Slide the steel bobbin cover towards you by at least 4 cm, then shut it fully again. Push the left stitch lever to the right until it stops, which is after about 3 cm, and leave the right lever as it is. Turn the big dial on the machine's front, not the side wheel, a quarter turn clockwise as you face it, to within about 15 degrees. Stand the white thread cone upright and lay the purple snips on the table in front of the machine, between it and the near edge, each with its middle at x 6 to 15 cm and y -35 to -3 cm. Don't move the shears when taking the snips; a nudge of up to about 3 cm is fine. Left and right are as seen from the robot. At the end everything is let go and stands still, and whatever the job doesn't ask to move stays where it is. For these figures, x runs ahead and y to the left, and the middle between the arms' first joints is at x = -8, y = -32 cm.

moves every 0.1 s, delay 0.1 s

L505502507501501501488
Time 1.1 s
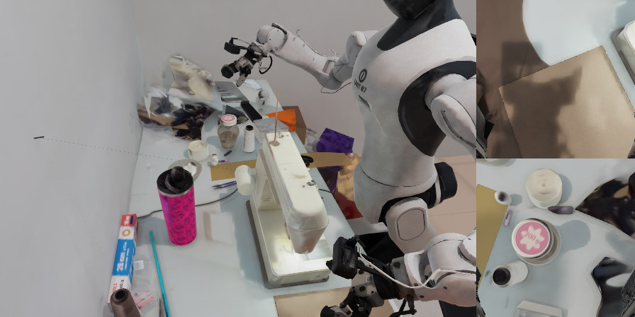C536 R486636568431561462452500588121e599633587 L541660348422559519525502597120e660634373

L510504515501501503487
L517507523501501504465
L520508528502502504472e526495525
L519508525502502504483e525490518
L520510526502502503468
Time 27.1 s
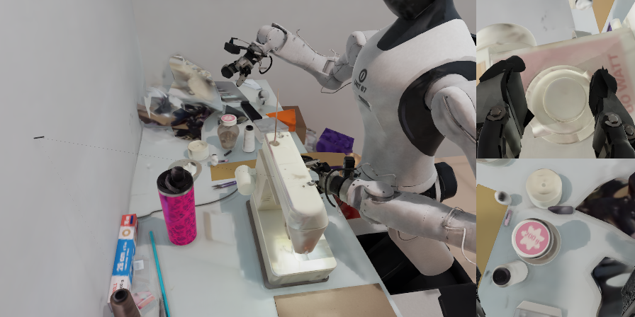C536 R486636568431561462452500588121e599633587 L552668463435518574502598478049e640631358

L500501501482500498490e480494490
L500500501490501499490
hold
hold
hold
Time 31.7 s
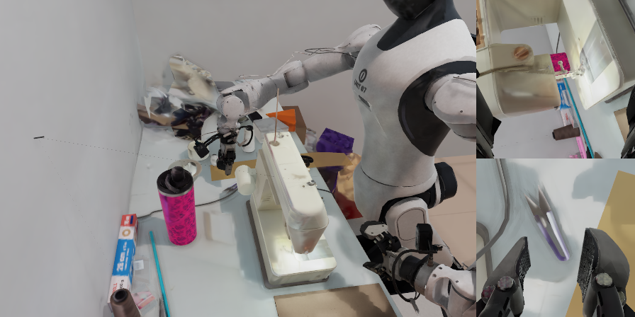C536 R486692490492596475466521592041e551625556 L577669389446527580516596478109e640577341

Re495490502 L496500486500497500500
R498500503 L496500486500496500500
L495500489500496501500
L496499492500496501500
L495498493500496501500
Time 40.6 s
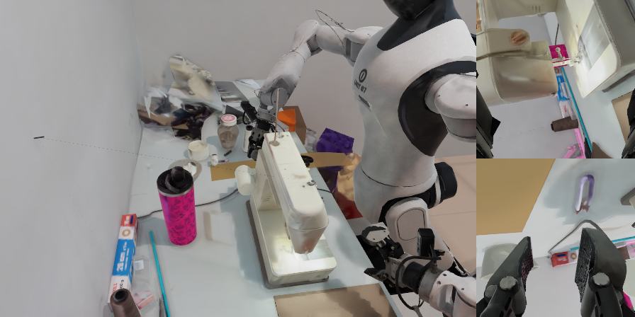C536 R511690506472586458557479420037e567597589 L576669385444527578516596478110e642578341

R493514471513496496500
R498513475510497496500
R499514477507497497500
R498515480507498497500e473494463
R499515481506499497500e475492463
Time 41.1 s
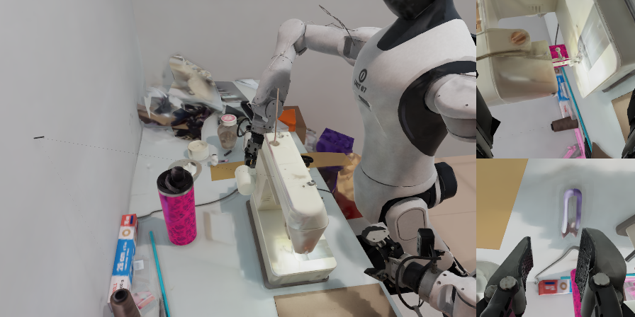C536 R509696495478593470559488420037e551593574 L576669385444527578516596478110e642578341

R497509489505499499500
R498509495
R500511496
R501512497
R500510497e494497489
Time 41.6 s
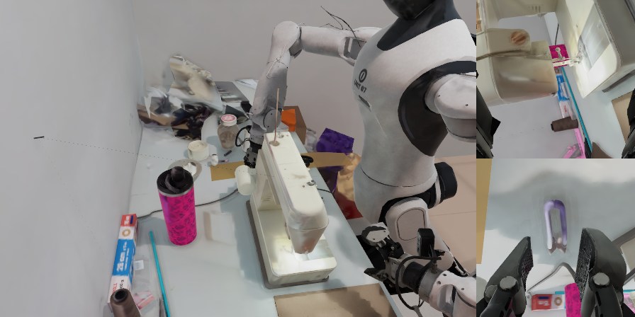C536 R509702490480595475559491420037e544592563 L576669385444527578516596478110e642578341

R500507498e495495489
R499506500
R499506501
R500508500
R501507500
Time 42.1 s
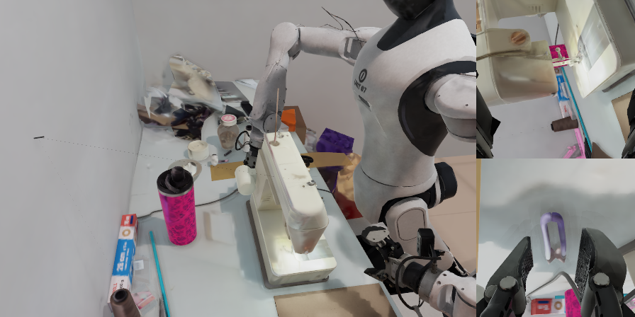C536 R509705489480595475559491420037e543592561 L576669385444527578516596478110e642578341

R501504501
hold
Re498496497
Re498496497
hold
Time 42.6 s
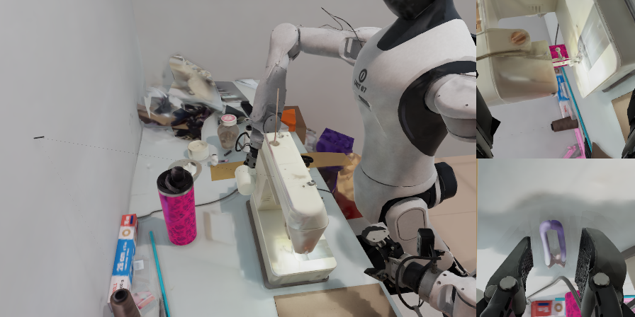C536 R509706489480595475559491420037e542592560 L576669385444527578516596478110e642578341

hold
hold
R500500500500500500463
R500500500500500500463
R501500500500500500474
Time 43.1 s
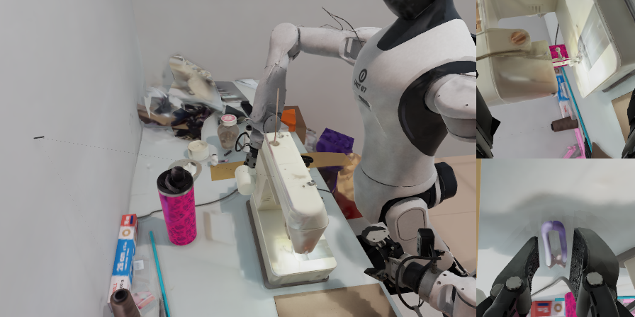C536 R509706489480595475559491420020e542592560 L576669385444527578516596478110e642578341

R500499499500500500486
R500495500500500500486
R501491501500500500486
R503480507
R504472513
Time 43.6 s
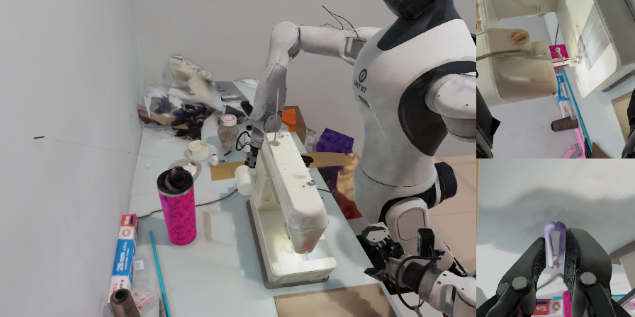C536 R510703490481595475560491420015e543589562 L576669385444527578516596478110e642578341

R506469517
R509469519
R506481513
R501492504e503491503
R499498501e499495498
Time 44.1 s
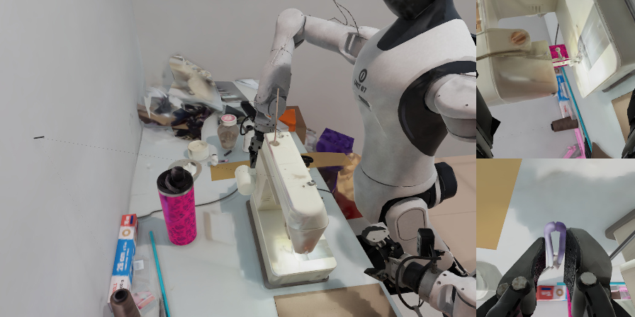C536 R513692496481595475559491420015e548582569 L576669385444527578516596478110e642578341

hold
hold
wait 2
R504500501499506500490
R508500502499512500490
R518502503499516500490
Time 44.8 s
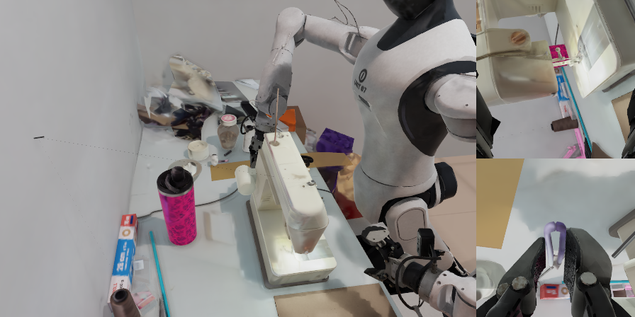C536 R514692497478595476555491417015e548582570 L576669385444527578516596478110e642578341

R523503503499517500490
R530504503499518499490
R531503502499518500490
R534503499499518499490
R535502498499518499490e502521502
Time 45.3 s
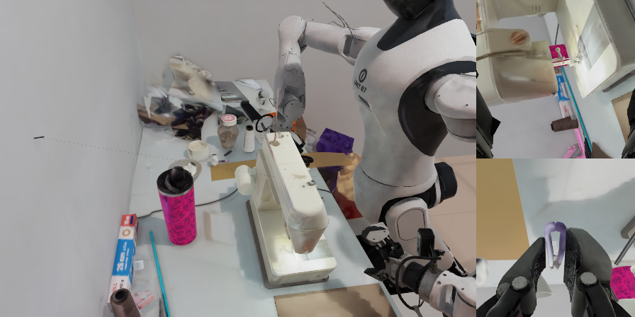C536 R525693499470594484525492404015e551591575 L576669385444527578516596478110e642578341

R534501495499518499490e491506488
R533499495501516499490
R531497493502516500490
R532496489501517499490
R531496485500517498490e484513469
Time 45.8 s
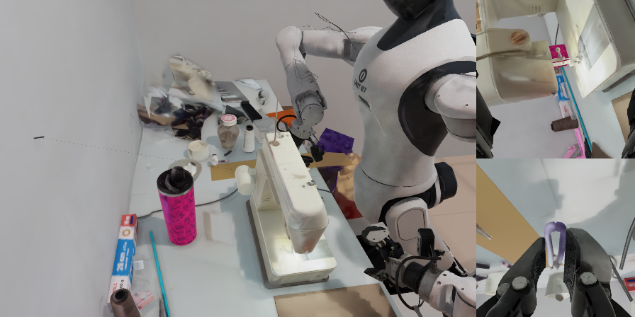C536 R540692497467594495491492401015e549599570 L576669385444527578516596478110e642578341

R530496484500517499490e478502460
R525494485502516500490
R525495484502516499490
R523497481501517499490
R522498481500517499490e484486445
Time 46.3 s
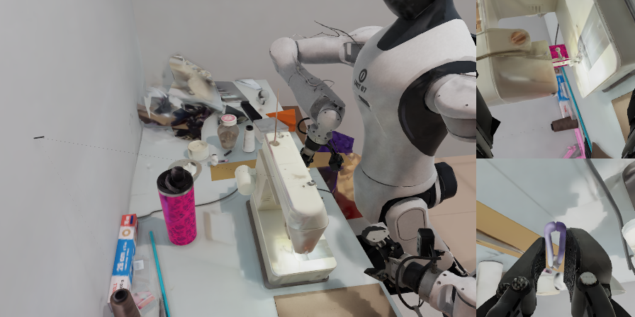C536 R554690491469595508459494409015e541603552 L576669385444527578516596478110e642578341

R518499480501517500490e487480443
R516500480502516500490
R515502478501517500490
R516503477500518500490e501495458
R514504475500517500490e503497459
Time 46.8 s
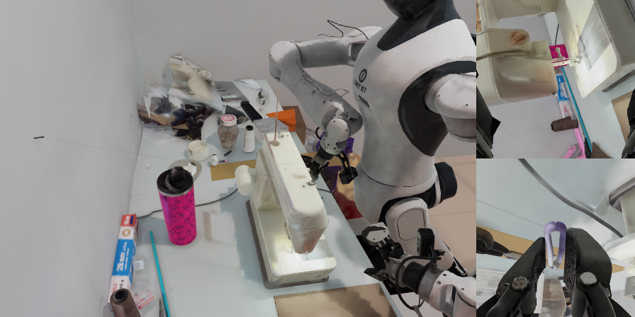C536 R564690481476595519431496428015e537600528 L576669385444527578516596478110e642578341

R511505473501517500490
R512507471500518499490
R512508470500518499490e509505468
R510509469500518499490e510503467
R507510467500518500490
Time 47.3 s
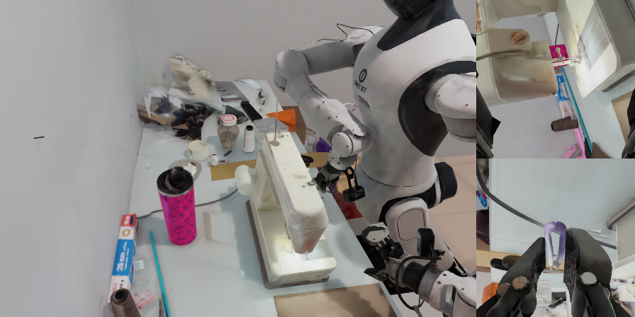C536 R571693468484595526411498454015e541602511 L576669385444527578516596478110e642578341

R506512470500518499490
R507512475500516498490
R504509483500511499490e508495480
R503510488500509499490e507489481
R498510491500508501490
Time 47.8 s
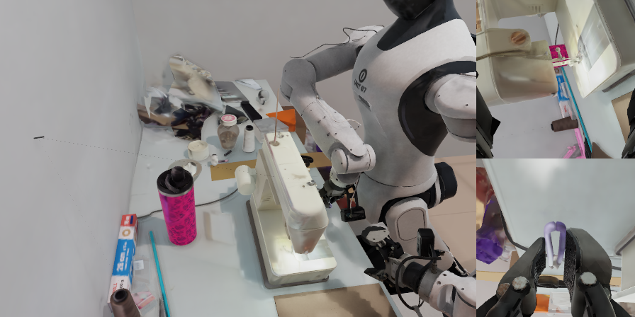C536 R574699456494595530402500480015e546605500 L576669385444527578516596478110e642578341

R498510493501508501490
R501509494500506500490
R502507496500504500490e504497492
R501507498e503494492
R498507498
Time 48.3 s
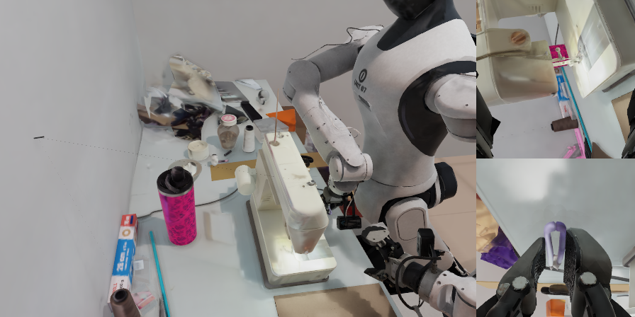C536 R574703453497595530401500489015e548605496 L576669385444527578516596478110e642578341

R498508500
R500508500500501500490
R500505500
R500502499
hold
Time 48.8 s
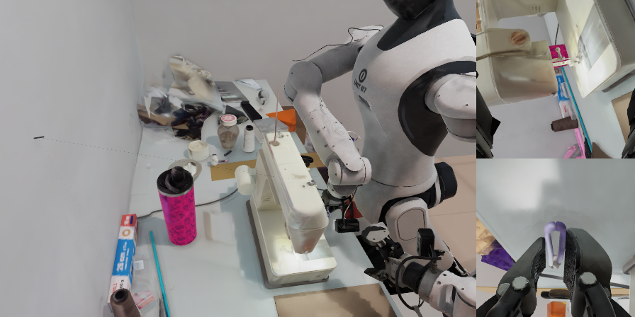C536 R574705453496595531400499490015e548605495 L576669385444527578516596478110e642578341

hold
R500501499500500500522
R500501499500500500522
R500501500500500499518
hold
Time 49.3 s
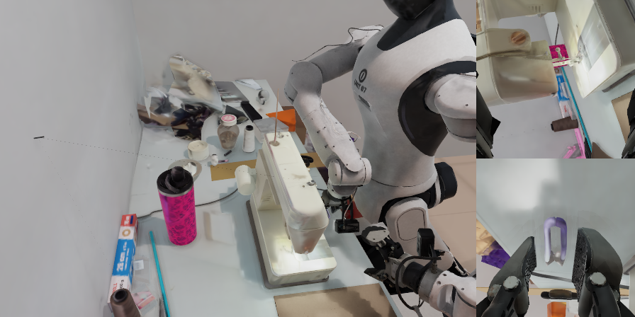C536 R574705453496595531400500490033e548605495 L576669385444527578516596478110e642578341

hold
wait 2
R500491500500500500506
R500482500500500500506
R502478506496502500508
R504480513492505499505
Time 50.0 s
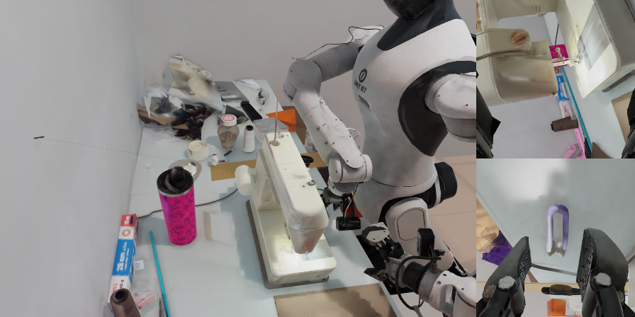C536 R574702453497595530400500491040e547603497 L576669385444527578516596478110e642578341

R506483524491506497509
R507486531490506497507e481481544
R507488533491505497500e484482545
R504491537492504497505
R502495537491505497505
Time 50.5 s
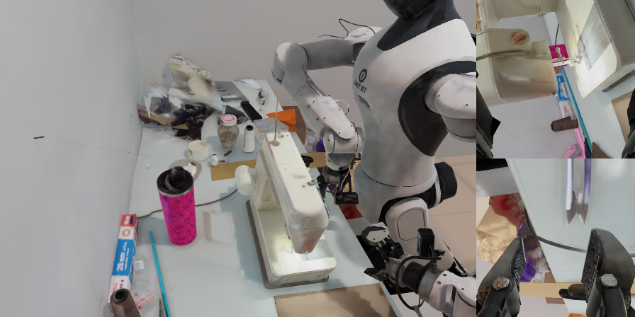C536 R578694467505599512400505501050e538596519 L576669385444527578516596478110e642578341

R502496539491505497500
R502497527495503498500
R499499526495505498505
R494500530491507498500
R493501537491508498500e516498570
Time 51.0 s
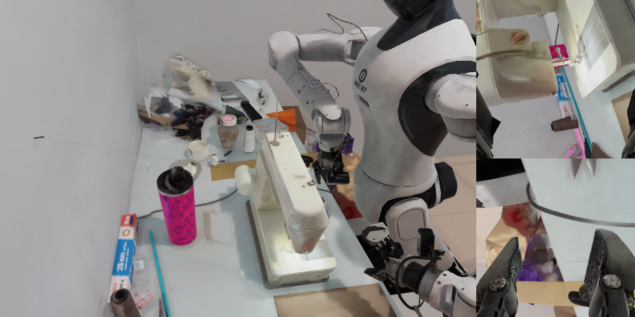C536 R577694482510599497401510509057e539594545 L576669385444527578516596478110e642578341

R490501535491509498505e525498571
R487502533490511498500
R487502526492510499500
R484502525492511500500
R479501526490512500500
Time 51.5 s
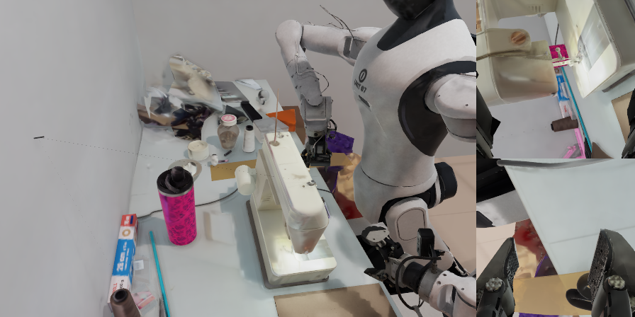C536 R571695495510598481403514521061e550592573 L576669385444527578516596478110e642578341

R483501521494510500500
R481500520494511502506
R477499522490513503506e552504538
R483500518494510501505e540505527
R482498517494511502505
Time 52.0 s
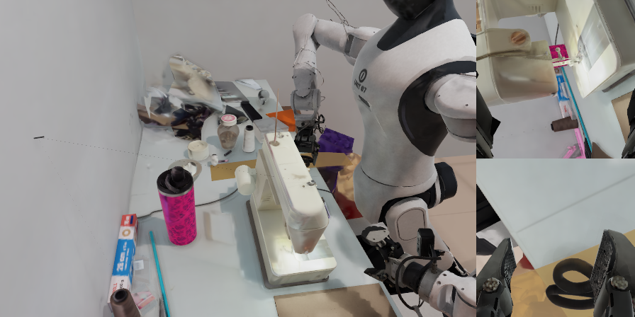C536 R562695506504594465408517536066e571592592 L576669385444527578516596478110e642578341

R478495519491513504500
R473493526491517506505
R474491525491517507500
R476487523491516508505
R477486524492516508500
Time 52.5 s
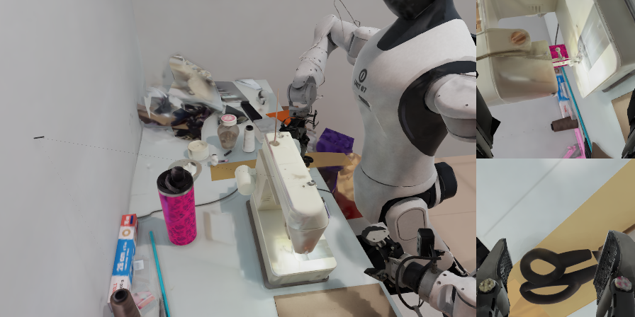C536 R551691516486587452418517554073e596595602 L576669385444527578516596478110e642578341

R476484523493516509500
R476482523494516510500
R477481522494516511500
R478481521494516511500e533499495
R478481521495516510500e526497495
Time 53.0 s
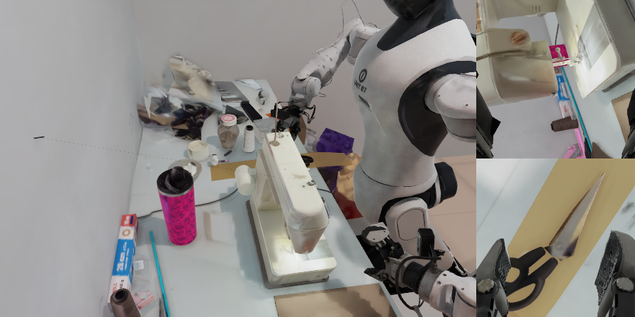C536 R538682528455574450436511576075e621599601 L576669385444527578516596478110e642578341

R479482522497515510500
R478482522497515511500
R477482521497516511500
R476483520498516511500
R476483518498515511500
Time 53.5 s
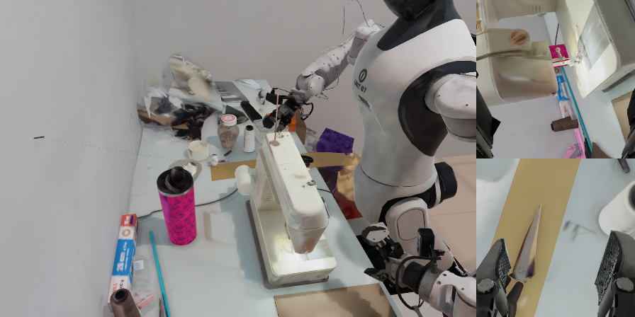C536 R527674539432562462455506589075e631599599 L576669385444527578516596478110e642578341

R478485516499514510500
R481488514499513509500
R486491509499509507500e493503502
R488494507500508506500e491502503
R489496506500507505500
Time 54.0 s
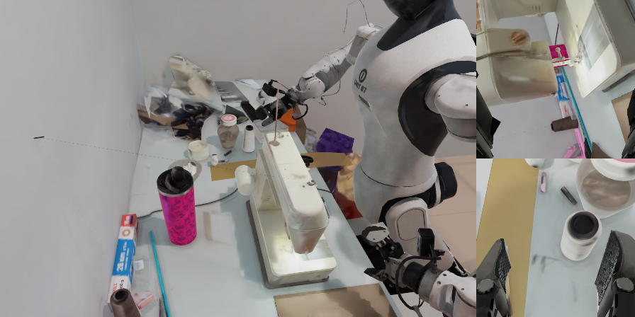C536 R517668546416549478476502597075e631602598 L576669385444527578516596478110e642578341

R491497504500506505500
R492497504500505504500
R493498503500504503500
R493498504500505504500
R493499503500506505500
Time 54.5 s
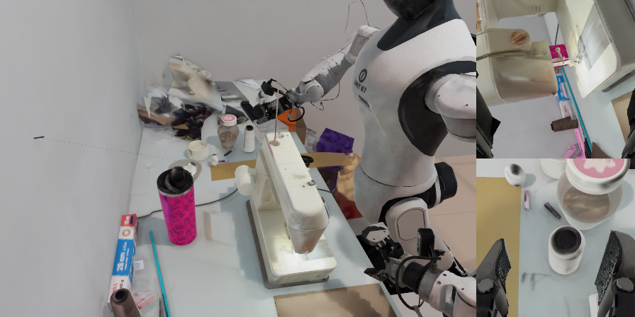C536 R513666550410542488487500599075e628605599 L576669385444527578516596478110e642578341

R493500502500506505500
R495500501500504504500
R497500500
hold
hold
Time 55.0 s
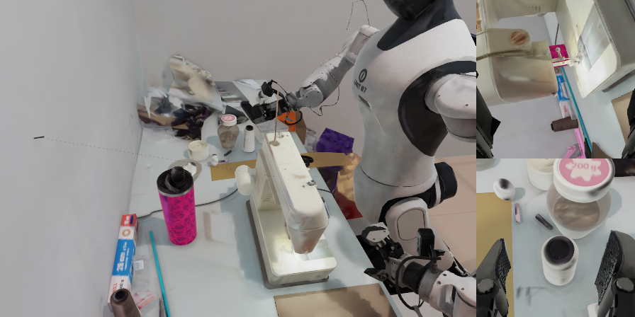C536 R511666550407537494493500600075e625608599 L576669385444527578516596478110e642578341

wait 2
R498506500
R496513501
R493521502
R492522501
R493517500
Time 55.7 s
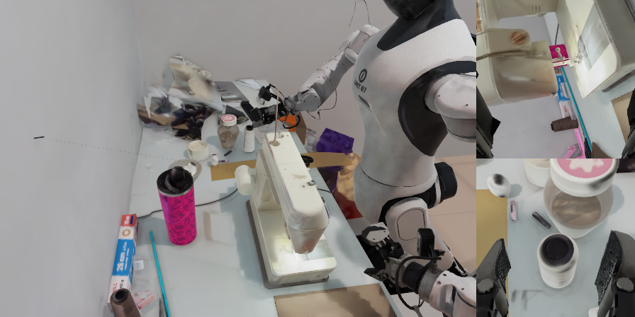C536 R509674551407537494494500600075e621610599 L576669385444527578516596478110e642578341

R494513499
R494512499
R495511499
R496508499
R498505499
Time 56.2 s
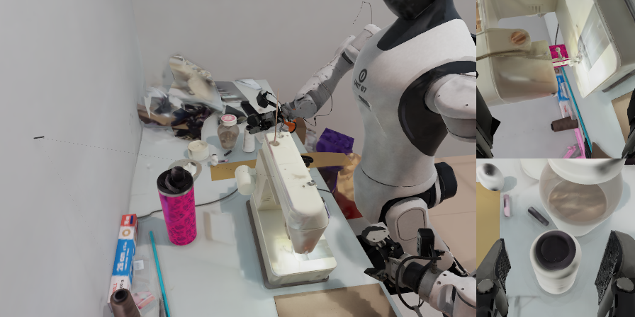C536 R507679551407537494493500600075e618614598 L576669385444527578516596478110e642578341

R498505499
R498506499
R497506500
R497506499
R498504499
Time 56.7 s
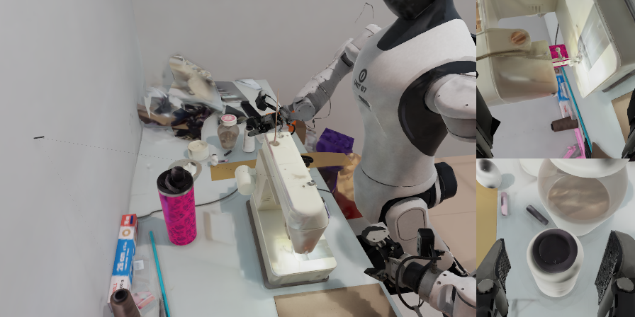C536 R506682551407537494494500600075e617617597 L576669385444527578516596478110e642578341

R500502499
hold
hold
hold
R500500499500499500460
R500500500500500500460
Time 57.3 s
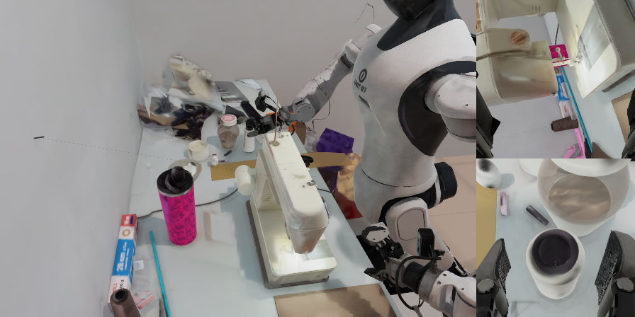C536 R505683551407537494493500600070e617618597 L576669385444527578516596478110e642578341

R500500501500500500460
R500500500500500500479
R500500500500500500479
R500500500500500500479
R500496500
R500491500
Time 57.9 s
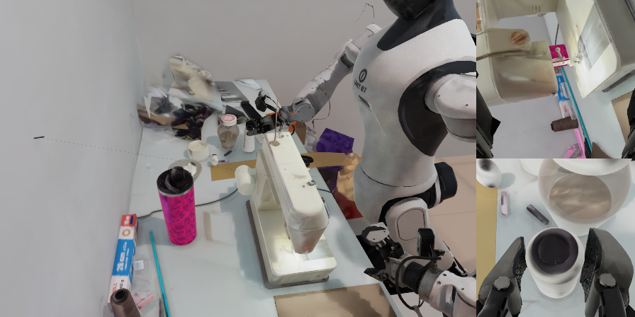C536 R506683551407537494493500600047e617617597 L576669385444527578516596478110e642578341

R502480499
R504473498
R506470496
R508471496
R506483497
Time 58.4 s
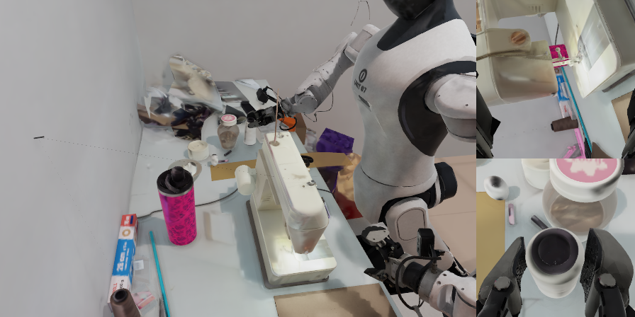C536 R507670550407537494493500600047e619611599 L576669385444527578516596478110e642578341

R503494499
hold
hold
hold
hold
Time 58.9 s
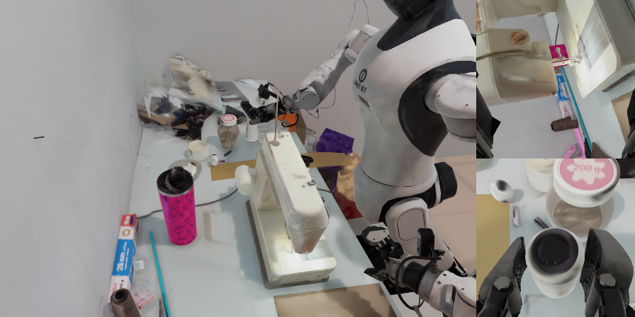C536 R508669550407537494493500600047e621608600 L576669385444527578516596478110e642578341

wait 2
R506499492500494500490
R512499484499488500490
R520501477499486500490
R524502474499486500490
R522501475499488500490
R522501476499489501490
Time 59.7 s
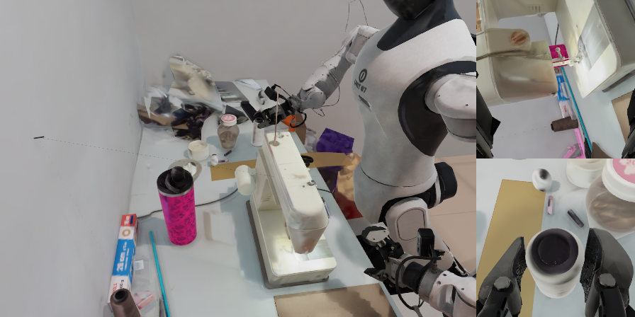C536 R516668540411536474472501596047e624604600 L576669385444527578516596478110e642578341

R524501473499488501490
R526503471498488500490
R516502482499492500490e495493503
R517502481499492500490e493493503
R521501475499489500490
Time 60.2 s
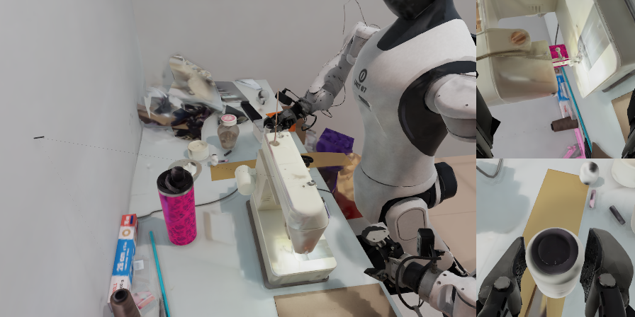C536 R527669528416534457455501589047e625600600 L576669385444527578516596478110e642578341

R526502469498487500490
R517502481498492500490
R518503481498492499490
R522502475499489500490
R527502470498487500490
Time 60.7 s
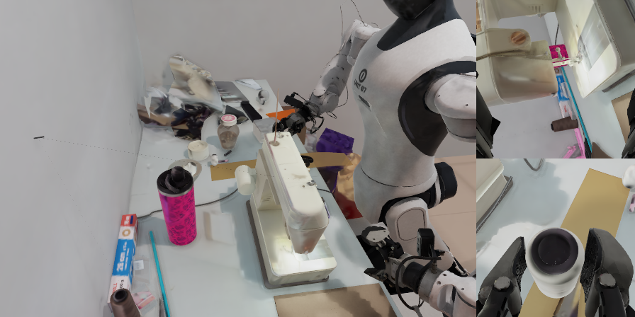C536 R535669518424533444441503581047e622598601 L576669385444527578516596478110e642578341

R517501481498492500490
R517502481499492499490e482497503
R521501474499489500490e474496504
R526501469498486500490
R516502481499492499490
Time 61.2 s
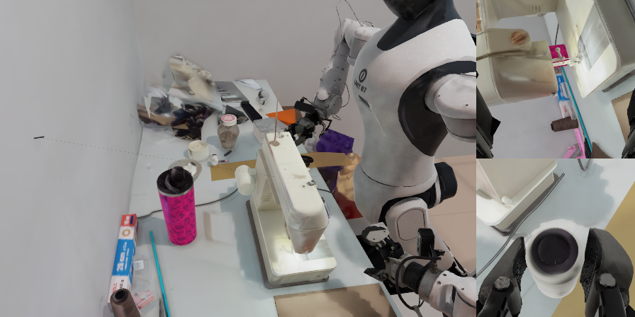C536 R546670506436531430428504569047e612597602 L576669385444527578516596478110e642578341

R515501481499492499490
R519500473499489500490
R523499467498487500490
R517500478499490500490
R518501477500490499490e461500489
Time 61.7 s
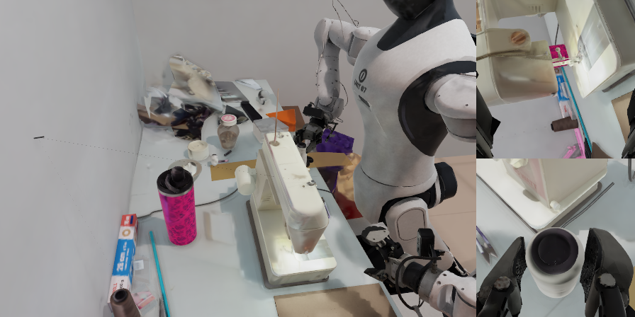C536 R554670494448530420418505556047e592596601 L576669385444527578516596478110e642578341

R519501472500490499490e463506487
R522499465499487500490
R516500477499491500490
R513501477500492500490
R514501471501491499490
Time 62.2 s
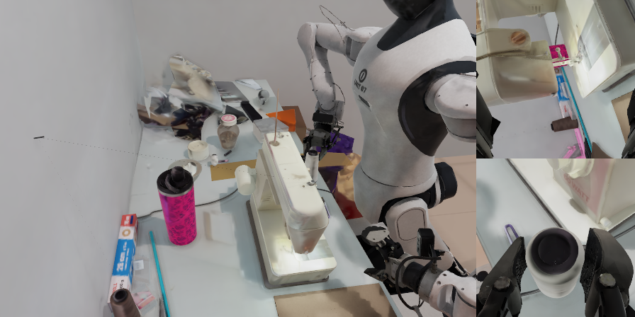C536 R562670482461530413409505542047e574598594 L576669385444527578516596478110e642578341

R517500464500488500490
R512499475499492500490
R510501476500493500490e484511485
R511504470502492500490e481514480
R513502463501490501490
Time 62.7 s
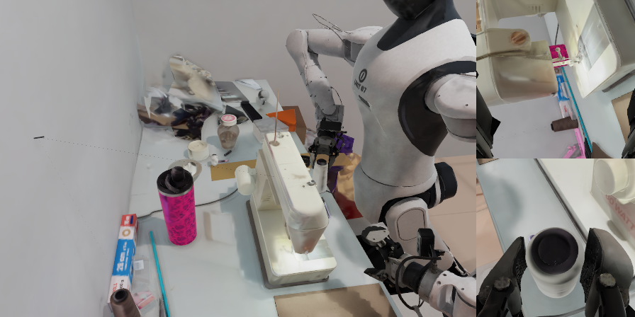C536 R568671466476531408404505527047e561603583 L576669385444527578516596478110e642578341

R509500475500493500490
R507502476501493501490
R508505470502492501490
R510503463501490501490
R507502475501493501490
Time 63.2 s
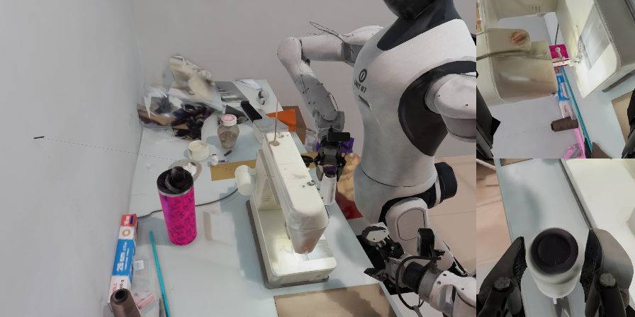C536 R572672453487533407401503515047e552607572 L576669385444527578516596478110e642578341

R506504475501493501490e491511481
R507508469502492501490e490513475
R506507466501491501490
R505504475501493501490
R503507482501494501490
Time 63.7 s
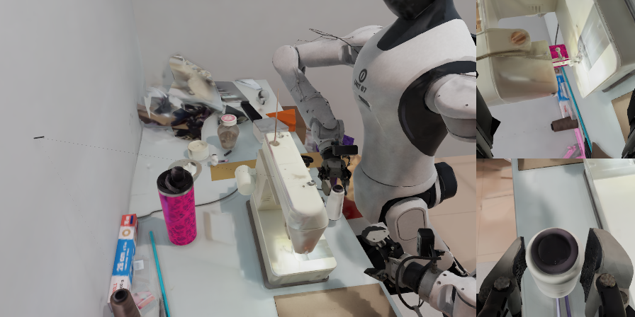C536 R575675438499536407400501501047e546612559 L576669385444527578516596478110e642578341

R504510485501493501490
R502511487501494501490
R502509489501495500490
R502507491500496500490
R501505493e500505495
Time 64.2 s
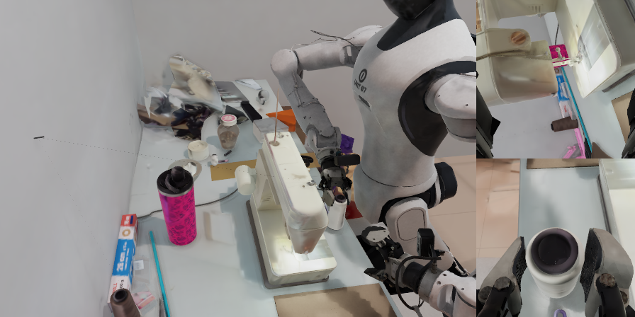C536 R577679433507537407400500492047e544613552 L576669385444527578516596478110e642578341

R501505496
R501506498
R501507499501499500490
R502507499
R502505500
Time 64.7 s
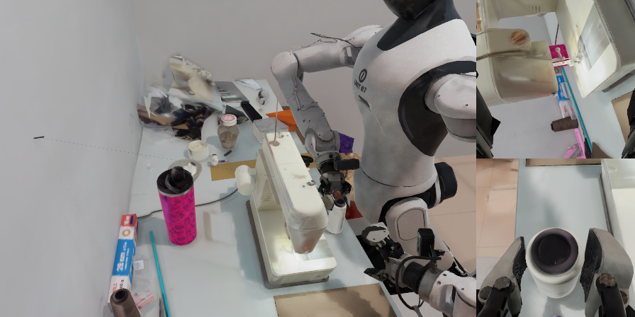C536 R576682431508537408400500491047e544615551 L576669385444527578516596478110e642578341

R502503500
R502501500
R502501500
hold
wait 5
R500500500500499500534
